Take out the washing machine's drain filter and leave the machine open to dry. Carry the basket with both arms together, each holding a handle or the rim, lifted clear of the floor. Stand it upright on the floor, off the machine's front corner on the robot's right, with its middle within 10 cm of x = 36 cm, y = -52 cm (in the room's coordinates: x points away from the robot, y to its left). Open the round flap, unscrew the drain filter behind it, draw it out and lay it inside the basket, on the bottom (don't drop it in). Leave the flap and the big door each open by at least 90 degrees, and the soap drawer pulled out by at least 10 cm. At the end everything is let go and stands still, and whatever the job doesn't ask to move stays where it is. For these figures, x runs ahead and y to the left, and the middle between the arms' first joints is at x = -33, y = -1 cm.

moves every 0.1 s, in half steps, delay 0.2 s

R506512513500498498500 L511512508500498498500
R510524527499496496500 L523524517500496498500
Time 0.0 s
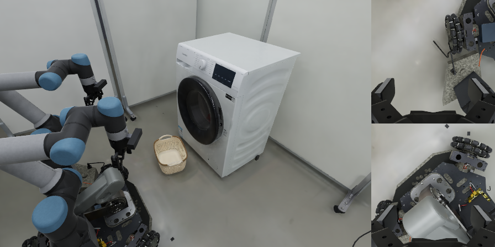C539 R434663384497600502485501401085 L367662486501600500484500401085

R523556559501492494500 L550556539501492494500
R531578582500488490500 L571580552501488492500
R539598601500486488494 L587600566500484490494
R538600604500484488494 L587604568500484490494
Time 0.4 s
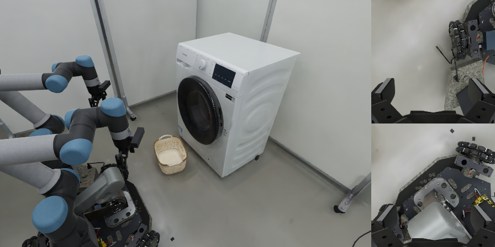C539 R437669391501600502489502401085 L374667491504600500487501401085

R540604605500484488492 L589606570500484488491
R538604606500484488500 L587606570500484488500
R538604606500486488495 L587606568500482490495
R538604606500486488500 L587608568500482490500
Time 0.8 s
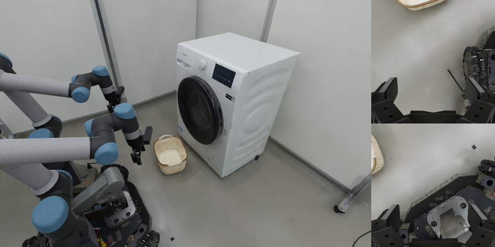C539 R444684408509600503498503400079 L389683502511599502496502400079

R538604606498484488495 L589606568500484490495
R538604606498484488500 L589604570500484488500
R540602605500484488494 L589602570500484488494
R540602605500486488500 L589602570500482488500
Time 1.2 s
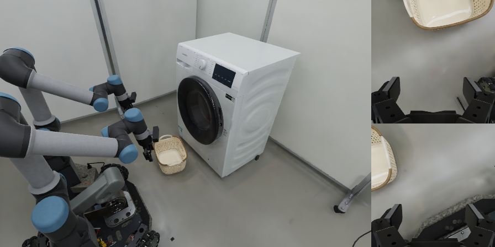C539 R452702428517598505507503400073 L406702514519598504507503400073

R540602605500484488494 L592602571500484490495
R540602607500484486500 L592604571500484490500
R540602607500484486495 L592604571500484488495
R540602607500486486500 L589604570500482488500
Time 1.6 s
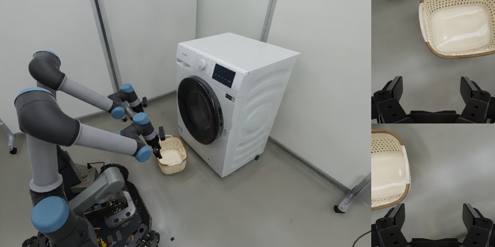C539 R461723450526596507519502402066 L425722529527596507518502402066

R537592596498486488500 L582594563500484490495
R531584584500486490500 L573586556501486492500
R521560558499490494500 L548560539499490494500
R512544539499494496500 L530542528499494496500
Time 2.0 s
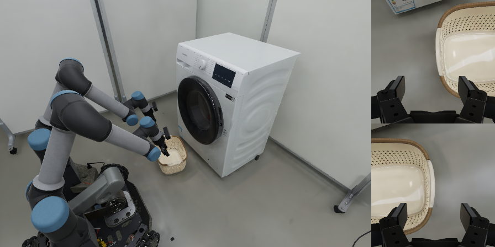C539 R468740469534594511528501404062 L442740541533594511528501404061

R504520516 L510518513
R499512506 L503512506
R498504498 L496504501
R498504498 L496504501
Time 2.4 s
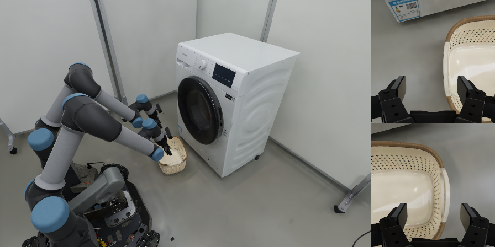C539 R471746476536593512531500405062 L448746545536593512531500405060

R498504498 L496504501
R498504498 L496504501
R498504498 L496504501
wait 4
R503512495 L503512493
R507522491 L508522489
R517550481 L517550477
R526568472 L526568470
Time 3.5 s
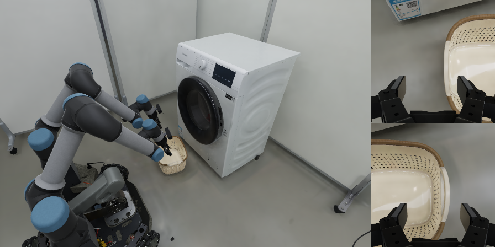C539 R471747475536593512532500405062 L448748545535593512531500405060

R530578473500498500491 L530578473500498500492
R530574481500498500491 L532572481500498498492
R527566494500500500481 L529564494500500498482
R527560502502502500489 L530558498500500498489
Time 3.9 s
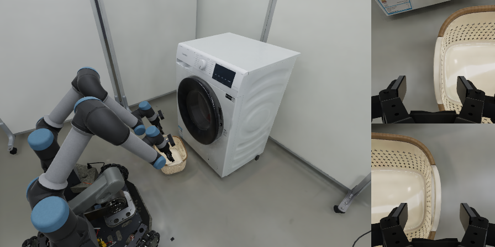C539 R475759471536593512532499405057 L451760541535593512532500405056

R523548505502500500482 L525546502500500500483
R521542505502500500492 L521538503500500500492
R515526504500500500460 L514520502502502500485
R511516504500502500466 L512510500502502500491
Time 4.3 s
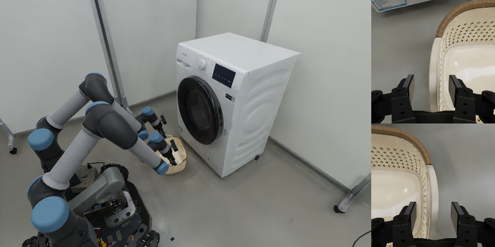C539 R479770471535593512533500405037 L455770541535593512533500406038

R509504503500500500466 L508502499502500498482
R506500501502500500477 L508502499500500498490
R504498501502500500490 L506502499500500500475
R502498500500502500489 L506502499500502500484
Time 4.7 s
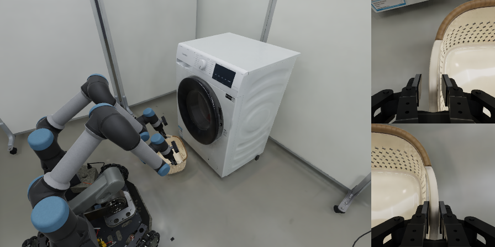C539 R480773472535593512533499405010 L456773541535593512533500405020

R504498499500502500489 L504500499500500500485
R504498499 L504500501500500500489
R504486499 L502488502500500500489
R504478499 L502478500500500500489
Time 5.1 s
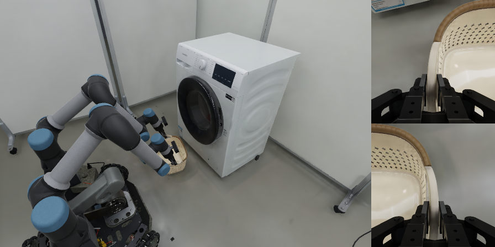C539 R480773472535593512532500405011 L457773541535593512532500405011

R504454499 L502454500
R504436499 L502436502
R504434499 L504434501
R504446499 L504446501
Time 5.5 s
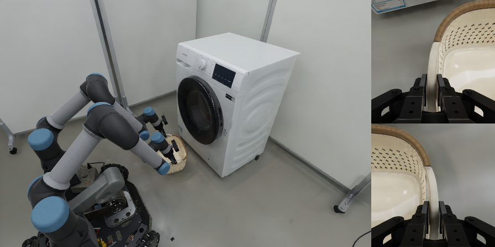C539 R480769472535593512532500405011 L457769541535593512533500405011

R504470499 L502470502
R502482500 L502482500
R502492500 L502492500
R502492500 L502492502
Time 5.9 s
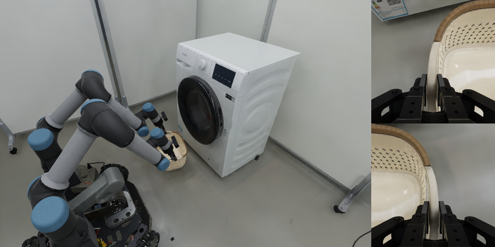C539 R480762472535593512532500405011 L457762541535593512533500405011

R502494500 L502492502
R502496500 L502492502
L502494502
L502496500
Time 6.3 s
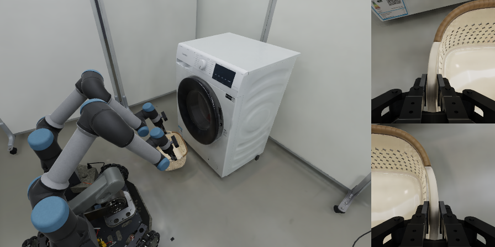C539 R480761472535593512532500405011 L457761541535593512533500405011

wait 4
R507500491 L505498491
R511498482500498500490 L507496481
R526496458500496500490 L518494455500498500490
R536492440500494500490 L523492436500494500490
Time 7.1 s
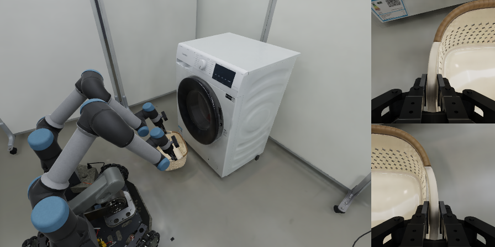C539 R481760471535593512532500405011 L458761540535593512533500405011

R553490411500492500490 L534490406500492500490
R562488398500490500490 L540488391500490500490
R570486384500490500490 L546488376500490500490
R571486382500490500490 L548488374502490500490
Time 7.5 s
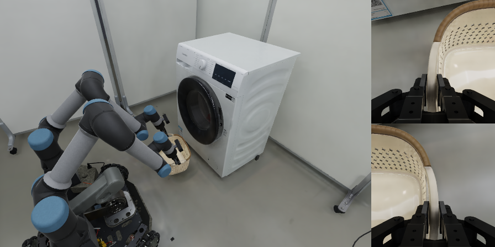C539 R487759462535593513535500406011 L461759530535593513535500406011

R571486382500488500490 L547488372502490500490
R573486382500488500490 L547488372500490500490
R574488386500490500490 L550490375500490500490
R576490385500492500490 L554492377500490500490
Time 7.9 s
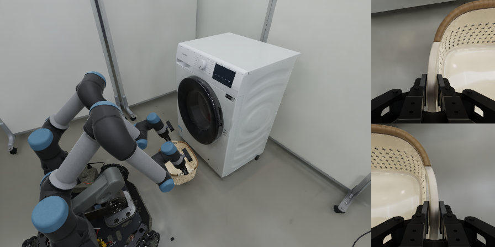C539 R502757437534593515541500409011 L472756503534593516542500409011

R578494387500492500490 L561496380500492500490
R580494387500492500490 L565498379500492500490
R585498390500492500490 L569504382500494500490
R587500392500494500490 L572506384500494502490
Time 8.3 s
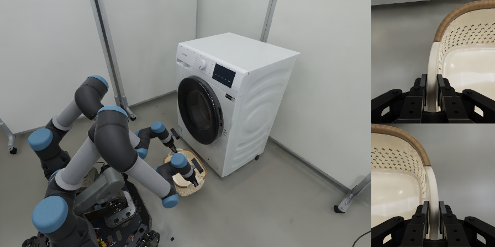C539 R516755416533593517546500411011 L482754481533593517547500411011

R589506394500494500490 L576512387500494502490
R589508394500494500490 L576512387
R589510394500494500490 L578514387500496500490
R588508396500494500490 L576514387500496500490
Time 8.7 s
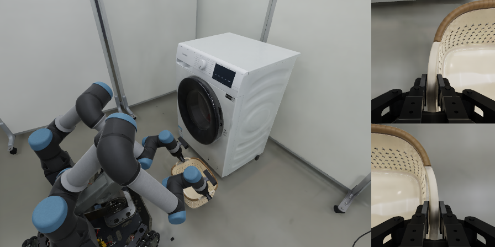C539 R532754396533593518549499413011 L496754459533593519550500413011

R589510394 L578514387500494502490
R589510394502494502490 L576514387
R588512396502494502490 L576516387500494502490
R588512396500494502490 L574518388
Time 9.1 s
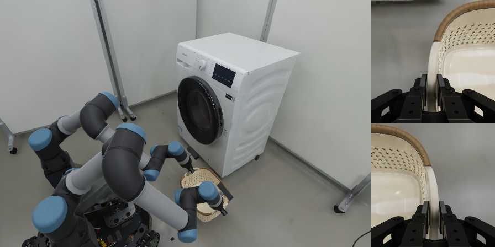C539 R548755376532593519552499414011 L510754438532593519552500415011

R579518405500496500490 L568524399500494500490
R570526417500496500490 L561530410
R557536435 L548542428
R549544446500496500490 L539550439500498502490
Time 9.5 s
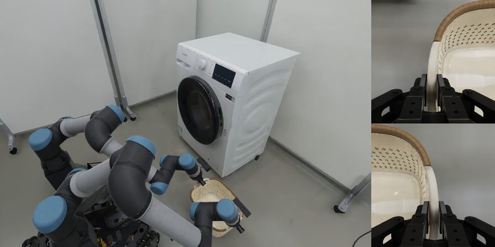C539 R564756357532593520554500416011 L524756418532593520555500416011

R531550465 L524556460
R522554474 L518560471
R511556490 L506562487
R506558497 L501564494
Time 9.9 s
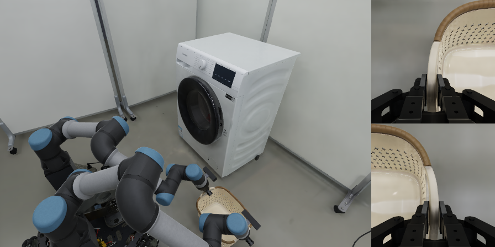C539 R571762348532593520555499417011 L531762409531593520556499417011

R500544502 L496548501
R500530502 L498536500
R500514502 L498520500
R501510504 L498516500
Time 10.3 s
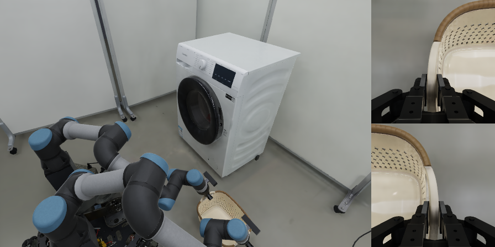C539 R573771346531593520555500417011 L532770407531593520556500417011

R501506504 L496512501
R501506504 L496512501
R501506504 L498510500
R501506504 L498508500
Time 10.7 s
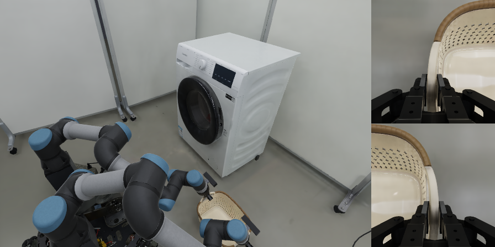C539 R573772346531593520555499417011 L532772407531593520556500417011

R501504504 L498506500
hold
hold
hold
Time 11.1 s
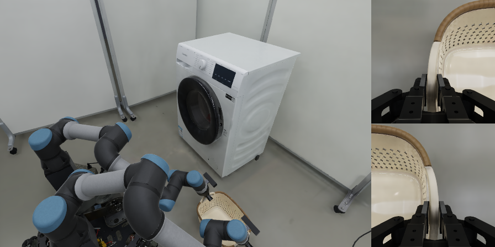C539 R572773346531593520556500417011 L532773407531593521556500417011

R502500502500498500536 L498500500500500500536
R500500502500498500536 L498500500500500500536
R500500500500500500536 L500500500500500500536
R498500500500500502525 L502496500500500500525
R495480497500500502512 L497478496500500500513
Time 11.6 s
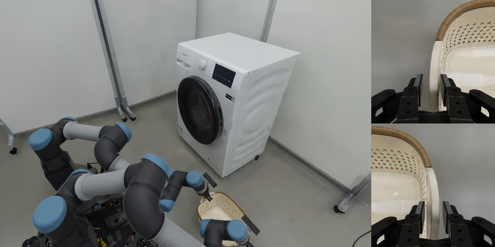C539 R573772346531593521556499417028 L532773407531593521556500417028

R493462493 L493460495
R486416488 L482410491
R480384487 L476376487
R471380508506492499500 L462354502
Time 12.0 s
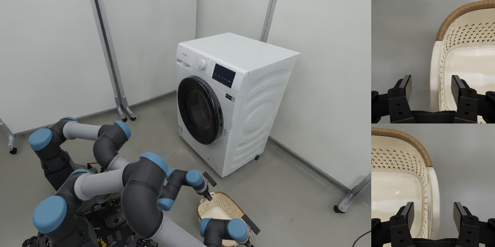C539 R572769346530593521556500417046 L530769407530593521556501417047

R466400529510486500500 L454360519
R459438567517476504500 L444368543
R456458587521472505500 L440372556
R453488620527466504506 L431384577
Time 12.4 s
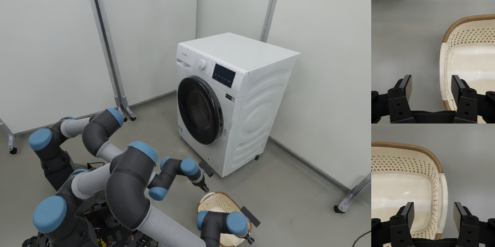C539 R567750349529592527561504421046 L523746408530593521556501417047

R452502637533462501506 L427390590
R446510650536460501508 L422396601
R440510651539460502500 L422396603
R434504651539462502505 L421400605
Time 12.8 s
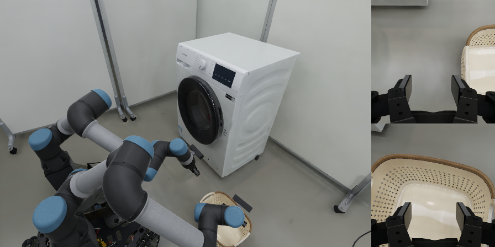C539 R559748371519586548577518438052 L510727422530593521556501417047

R431500650540462500500 L421400605
R427492648544466497505 L427400606497498494500
R427488646548468497500 L431398607496496488500
R425478645552472496505 L442398612493490479500
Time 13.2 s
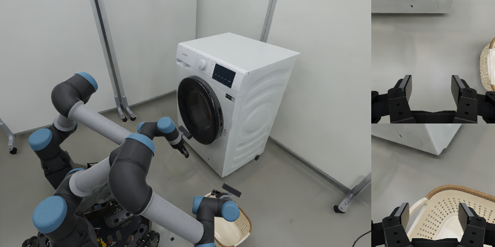C539 R547748398504570571589530465058 L495710441530593521556501417047

R424472643554474496500 L450398615492488473500
R424462643560480495505 L465396620486482462506
R424456643562484495500 L474396623483480454506
R430448642570496494505 L486394625480474444510
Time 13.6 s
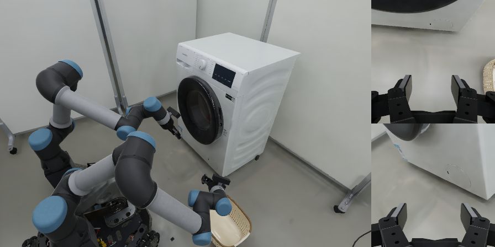C539 R534743425492543590594534492063 L485692462541589519560489421047

R434444641573504491500 L493394626479472440505
R453454616568516494505 L495394628476472437509
R475474577546520495500 L496432583486482460505
R487480575546534497500 L494432584486482458505
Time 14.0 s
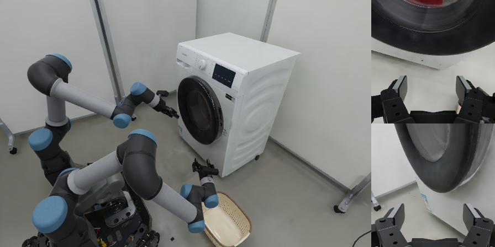C539 R522733451491501600596528509068 L482674485566573518563459434057

R499500575546556495500 L496420596483478452505
R505524574546574497500 L493394630476470435505
R516578538518588499506 L495396630476470437508
R513612518499590504506 L495398630478470437500
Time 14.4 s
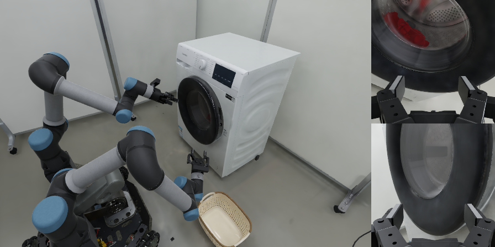C539 R520730465516470594596525491070 L482660503583551521554434448065

R500644488473588508508 L496398632478472437509
R488656472463582510500 L494398632476472435505
R480654463453566509505 L494396632476472435509
R481644466451554509500 L492396633476470435500
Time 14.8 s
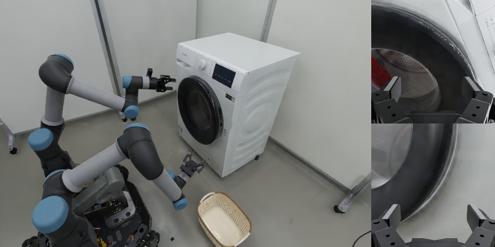C539 R523747469560470574580526446077 L481644523592523531534412465071

R498622484457534508505 L494406620479472442508
R512608500463522508500 L492416610482476448500
R541576530478502503500 L495442576488484463500
R558554550486492502500 L496460551492490475500
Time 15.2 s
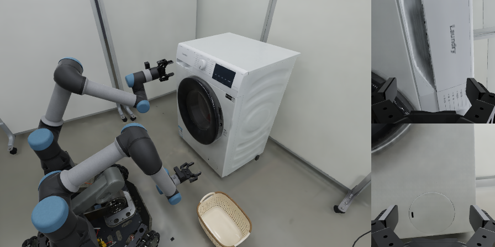C539 R521775463585495552552506415083 L480623550587489549497401484082

R554528549496488501500 L497482521496496488500
R540520535498492500500 L498490510497498494500
R518510513 L498496502
R509506505
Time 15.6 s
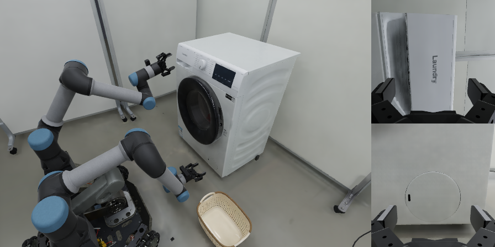C539 R530784471584500555555500416084 L479617558581480555483402488084

R499504496
R499502496 L500496500
R499502496
R499502496
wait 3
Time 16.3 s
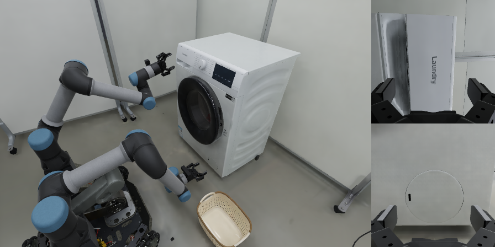C539 R531785472583500556556500417084 L479617558581479555483402489084

L509496507
L518494511
L536490525
L547488531
L543490532
L532494522
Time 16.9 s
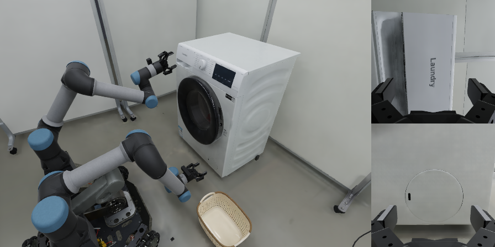C539 R531785472583500556556500417084 L483615561581479555483402489084

L514500512
L507500505
hold
hold
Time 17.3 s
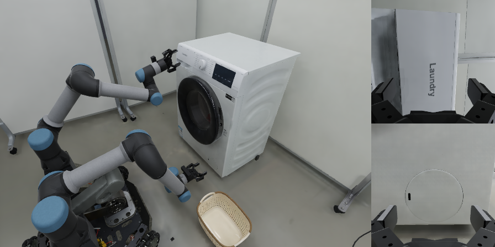C539 R531785472583500556556500417084 L488613564581479555482402489084

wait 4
L507502505
L514502510
L527500516
L533498519
L535496521
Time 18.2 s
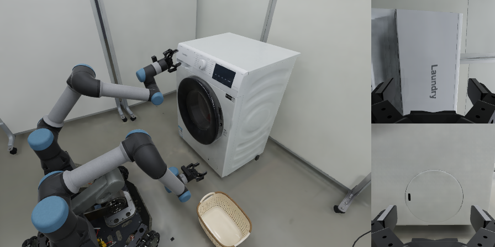C539 R531785472583500556556500417084 L490614566581479555483402489084

L534498521
L525500517
L518500513
L507494505
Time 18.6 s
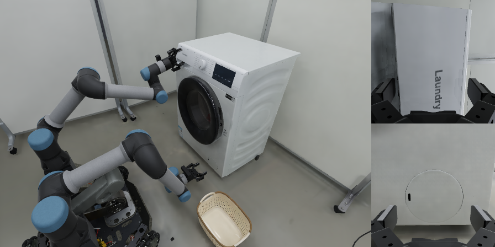C539 R531785472583500556556500417084 L496613569581479555483402489084

L502488502
L495482497
L493474495
L493470495
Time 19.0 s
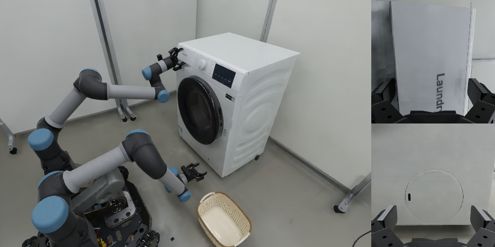C539 R531785472583500556556500417084 L498613571581480555483402489084

L493472495
L484472490
L475472483
L460472474
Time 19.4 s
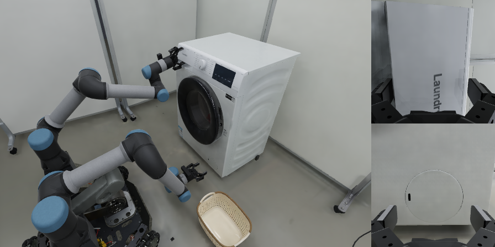C539 R531785472583500556556500417084 L498612570581481555484402489084

L450472465
L437470457
L433472455
L430470452
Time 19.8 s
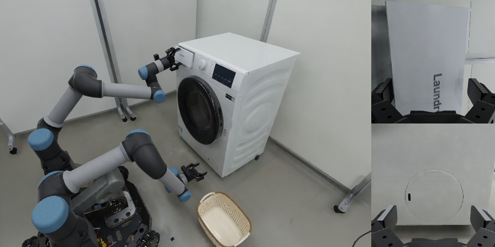C539 R531785472583500556556500417084 L492612566581481555485402490084

L430472454
L430470454
L432470454
L444472462
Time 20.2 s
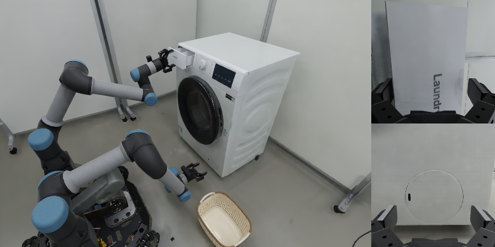C539 R531785472583500556556500417084 L481612559581482555485402490084

L455474470
L473484482
L484496488
L493506495
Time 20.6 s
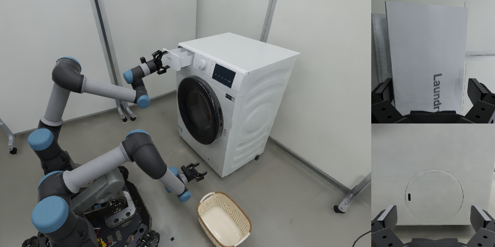C539 R531785472583500556556500417084 L473612554581482555485402490084

L498516498
L491512493
L484508488
L459502470
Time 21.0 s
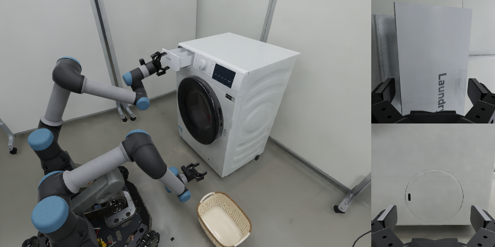C539 R531785472583500556556500417084 L472614553581480555483402489084

L439498457
L441494458
L457492470
L479494483
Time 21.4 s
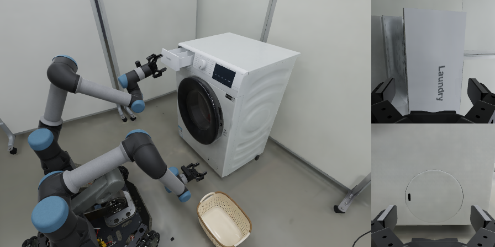C539 R531785472583500556556500417084 L464616548581480555483402489084

L490494489
L497496496
L497496496
L497496496
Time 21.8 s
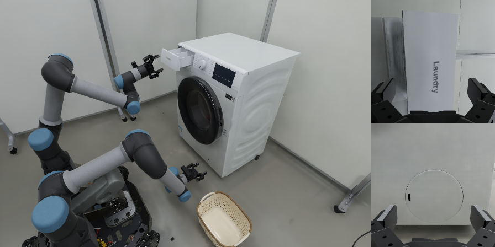C539 R531785472583500556556500417084 L461615545581480555483402489084

L499496496
L500496498
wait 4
R507502507 L486494504500498500500
R517504516 L471490510
R536512535500506500500 L437480526500492500500
R546520548500510502500 L412474535500490500500
R551524557500510502500 L393468542500486500500
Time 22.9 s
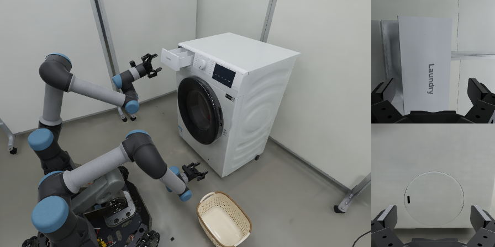C539 R534785473583500555555500417084 L457614546580479556483402488084

R551524557500508502500 L389466545500486500500
R541522546498506500500 L386466547500486500500
R532522536498506500500 L386466547500486500500
R517518520 L386466547500486502500
